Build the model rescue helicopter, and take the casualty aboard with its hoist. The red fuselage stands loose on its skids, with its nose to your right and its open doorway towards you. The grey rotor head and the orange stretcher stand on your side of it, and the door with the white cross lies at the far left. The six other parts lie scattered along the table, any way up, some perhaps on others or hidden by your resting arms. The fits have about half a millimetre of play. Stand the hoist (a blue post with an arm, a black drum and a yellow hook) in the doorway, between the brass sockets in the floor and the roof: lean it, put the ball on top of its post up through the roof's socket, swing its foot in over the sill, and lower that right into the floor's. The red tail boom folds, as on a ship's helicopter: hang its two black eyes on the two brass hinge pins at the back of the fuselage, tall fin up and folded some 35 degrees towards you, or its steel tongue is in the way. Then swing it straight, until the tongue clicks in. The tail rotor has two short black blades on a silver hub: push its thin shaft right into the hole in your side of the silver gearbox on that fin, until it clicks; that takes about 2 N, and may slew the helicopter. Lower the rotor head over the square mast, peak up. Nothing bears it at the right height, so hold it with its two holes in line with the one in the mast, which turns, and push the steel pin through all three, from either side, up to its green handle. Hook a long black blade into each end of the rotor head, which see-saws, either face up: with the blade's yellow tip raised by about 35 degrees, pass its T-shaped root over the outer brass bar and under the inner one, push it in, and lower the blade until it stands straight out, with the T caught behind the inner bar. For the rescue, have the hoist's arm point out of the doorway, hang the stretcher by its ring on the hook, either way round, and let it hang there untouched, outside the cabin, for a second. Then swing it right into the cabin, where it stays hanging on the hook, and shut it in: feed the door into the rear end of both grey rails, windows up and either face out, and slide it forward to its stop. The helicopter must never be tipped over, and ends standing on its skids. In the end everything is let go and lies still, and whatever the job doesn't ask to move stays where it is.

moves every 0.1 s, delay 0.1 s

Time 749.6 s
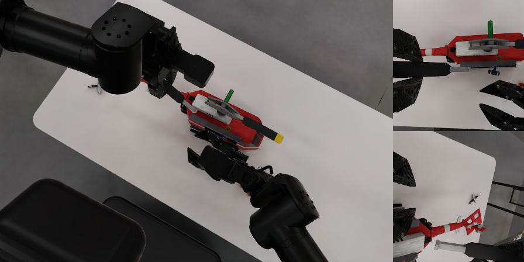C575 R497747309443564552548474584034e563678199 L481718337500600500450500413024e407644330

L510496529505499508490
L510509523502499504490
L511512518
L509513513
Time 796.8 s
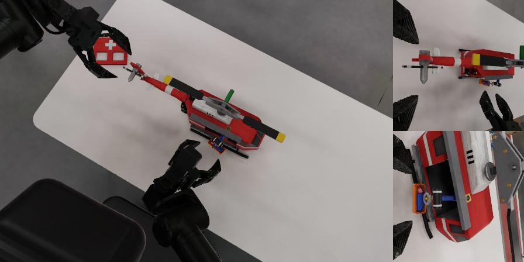C575 R509777309553564556573500432071e520708205 L451753363564570467454500411076e374674314

R498500497
R500501498
R500501498
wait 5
R501493499
R502486499501498500500
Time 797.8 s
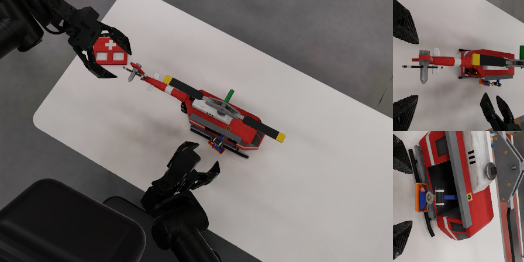C575 R509776308553564556573499432071e522707203 L451753363564570467454500411076e374674314

R505473499503496499500
R508463498503495498500
R511468498505494497485e519493481
R513476497506493497484e517493478
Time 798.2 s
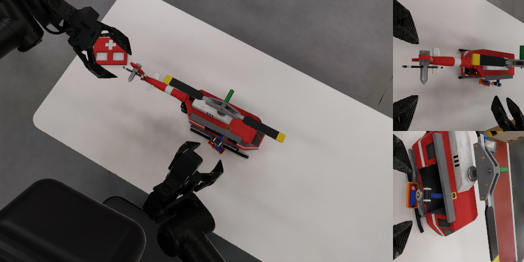C575 R511763308550559563578501438069e528705198 L451753363564570467454500411076e374674314

R514492491505492497468
R515498492506490496475
R518502490507489495477
R519502490508489494487
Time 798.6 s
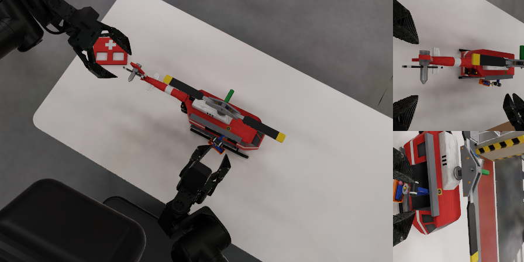C575 R517760306543550576586503449037e536701190 L451753363564570467454500411076e374674314

R518508490506491495493
R513512491504493496500
R510510494503494497500
R507509495502495498500
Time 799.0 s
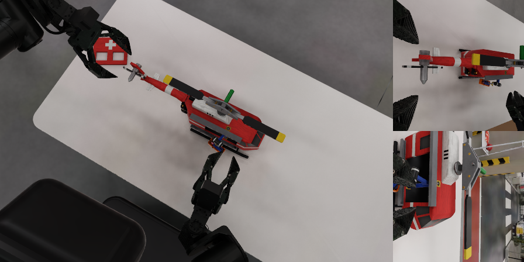C575 R522763303536541584592501460031e540698185 L451753363564570467454500411076e374674314

R506505497501497499500
R504506498501498499500
R503506499
R503508498501498499500
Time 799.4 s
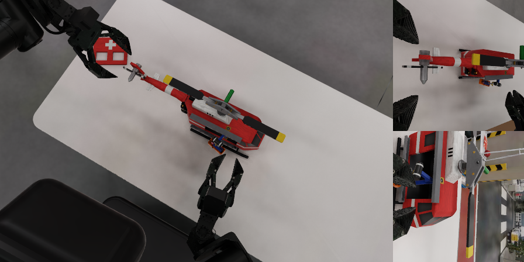C575 R524766302535539585593500463031e541697184 L451753363564570467454500411076e374674314

R501506500502498500500
R501505499
R499502500
R498500501
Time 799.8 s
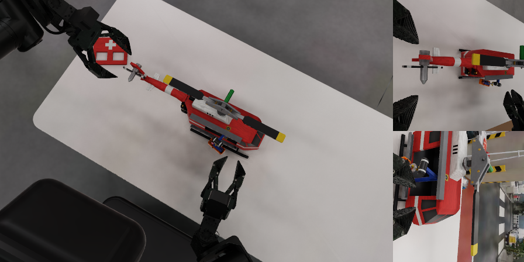C575 R525767301533538586593500464031e541697184 L451753363564570467454500411076e374674314

R498500501
R498500501
hold
hold
hold
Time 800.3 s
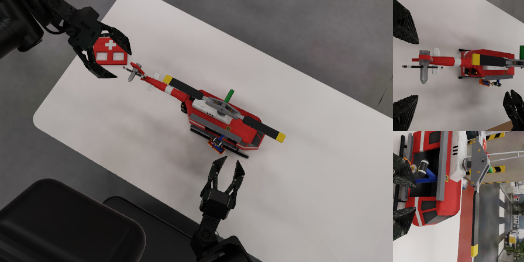C575 R525767301533537587593500464031e541697184 L451753363564570467454500411076e374674314

hold
R501501503
R502502505
R504503511
R507504515
R506504517
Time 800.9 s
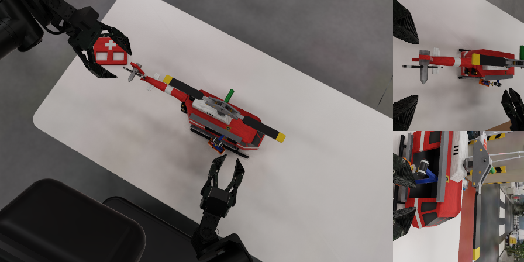C575 R525769305533538587594500465031e539698186 L451753363564570467454500411076e374674314

R505504516
R499502513502502499500
R496500510503503499500
R491500507502504499500
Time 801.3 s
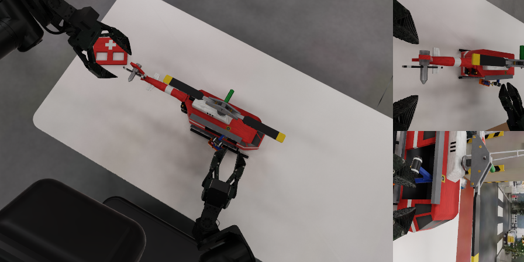C575 R525770310535535587593500463031e536701190 L451753363564570467454500411076e374674314

R491500505502504499500
R489500506502503500500
R490501505502504499500
R491500507503504499500
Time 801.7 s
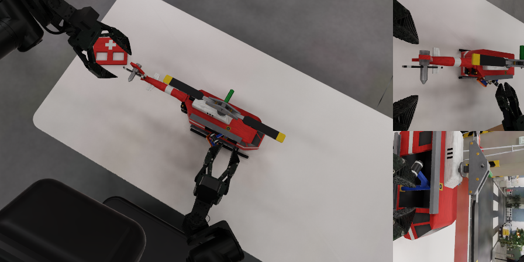C575 R522770312540532586591500458031e530704193 L451753363564570467454500411076e374674314

R491501508504504499500
R495501510504505498500
R495501511504505498500
R498499512504504498500
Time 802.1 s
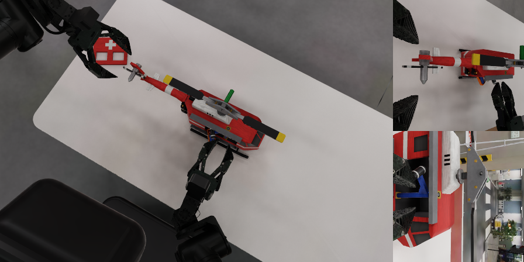C575 R519770315545526585588500453031e523707198 L451753363564570467454500411076e374674314

R500499512504504498500
R503499513504505498500
R503500513504505498500
R505499512503504498500
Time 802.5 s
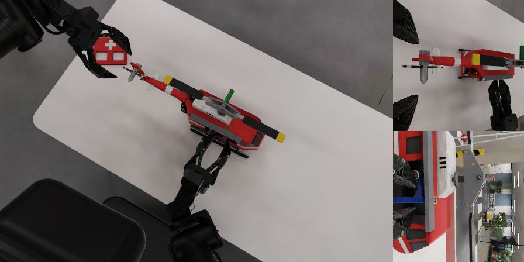C575 R519770320551520584586501448031e516709204 L451753363564570467454500411076e374674314

R506499510503503498500
R507498508503502498500
R507500507
R507499505
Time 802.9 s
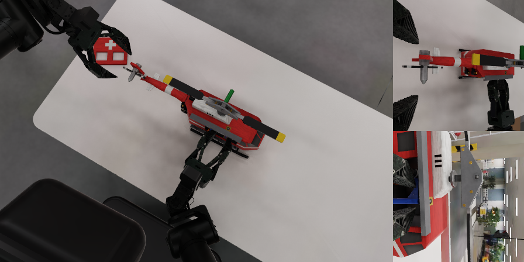C575 R520771323553516583584500446031e511709209 L451753363564570467454500411076e374674314

R508499504
R507499502
R507499501
R506499501e506498507
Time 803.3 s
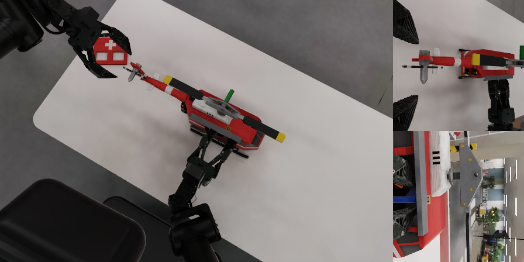C575 R522771323553516583584500446031e512709210 L451753363564570467454500411076e374674314

R507499501e507498508
R506498503
R507499501
R507500500
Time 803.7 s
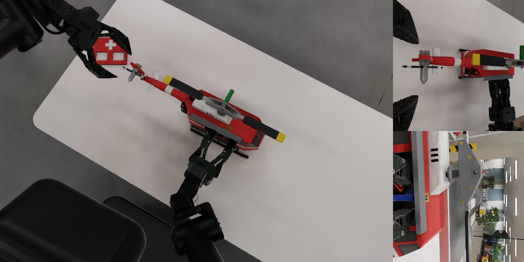C575 R523770324553516583584500446031e514709211 L451753363564570467454500411076e374674314

R506500500
R505499500
R505499500
R502499498
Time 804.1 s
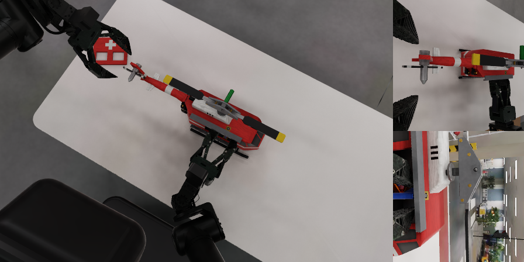C575 R524770324553516583584500446031e514708211 L451753363564570467454500411076e374674314

R500499495
R496498488
R493499483e508500492
R495500487e506499496
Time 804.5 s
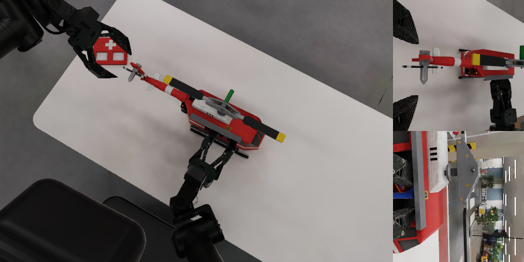C575 R522770320554516583584501446031e515709209 L451753363564570467454500411076e374674314

R496499491
R497497491
R496499489
R497500490
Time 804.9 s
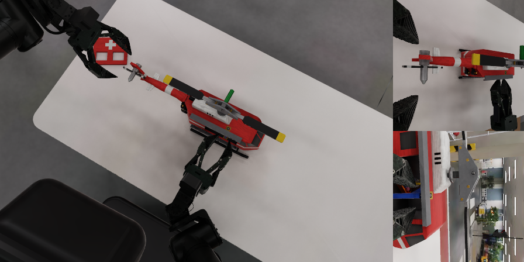C575 R519769317553515583584501446031e517708207 L451753363564570467454500411076e374674314

R498500492
R499500494
R499500494
R499500493
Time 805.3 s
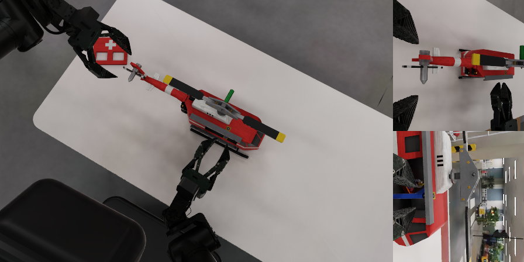C575 R518768314553515583584501446031e517708205 L451753363564570467454500411076e374674314

R498500493
R500500495
R501501498
R502501499
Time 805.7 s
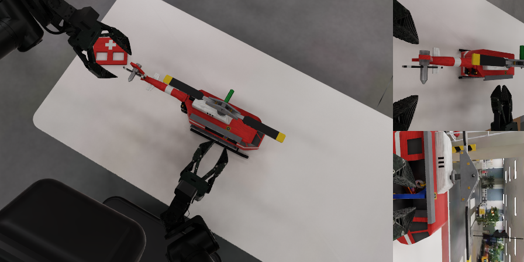C575 R517768313553516583584501446031e518708203 L451753363564570467454500411076e374674314

R502501499
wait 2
R504500498499498500500 L496495503
R507500497498496500500 L491490505
R513502495496491499500 L483481510
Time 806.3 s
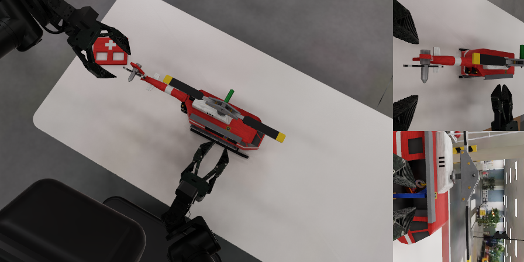C575 R518768312551517584586500448031e522707202 L449751363564570467454500411076e373673314

R517501494494487499500 L479476513
R516500495495491499500 L485482511
R518499495495490499500 L489493511505503502494
R516501495494485500500 L488499510508507504494
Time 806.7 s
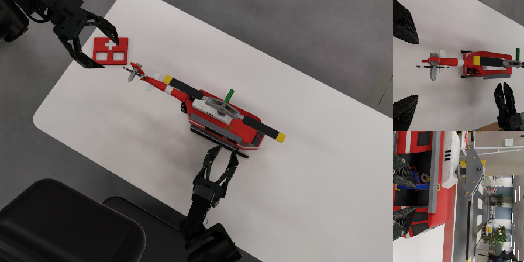C575 R521769310536524590593497463031e535702196 L442745367562571468452502412076e371670315

R527501491493484499500 L491505511510509506488
R526500491492484499500 L494512510511510507491
R525499492492484499500 L497514509512511506486
R525498493493483499500 L496515509512511506490
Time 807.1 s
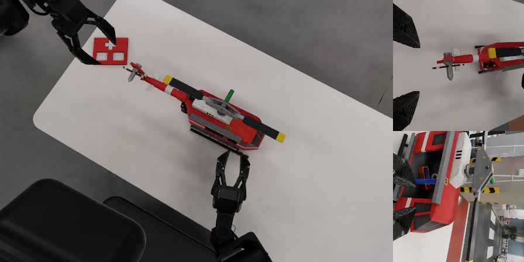C575 R529771307513535593599495488031e549692191 L438750371550582472439510421063e374669317

R526499493493483499491 L496515509512511507486
R527500492493484499491 L496515509512511507490
R526499493493485499486 L496514509512511507486
R527500493492485499490 L496515509511511507490
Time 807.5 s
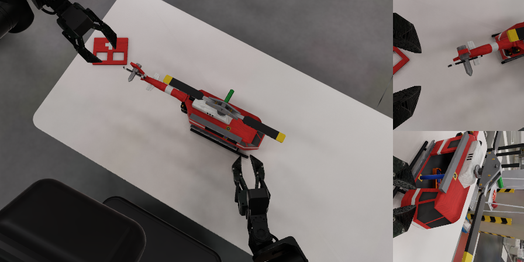C575 R537772303490544589599496513022e559682189 L435756375537591480426516434048e378669319

R527499493492484499487 L497514508511512507487
R528499494493484498491 L497514508512511507491
R528501498494486498491 L497514508512511506491
R527503501494487499495 L496515508512512507495
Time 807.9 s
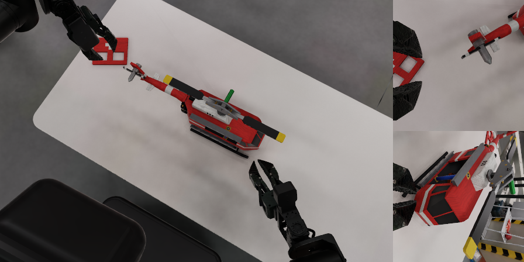C575 R545773300469554579593498537008e563676191 L433763379525596492415518450035e379668319

R525509513496492499492 L496515508511511507500
R524514525499496499500 L498514507511511506500
R511510521e489518521 L499508504507507504500
R507507517 L498509503507507504500
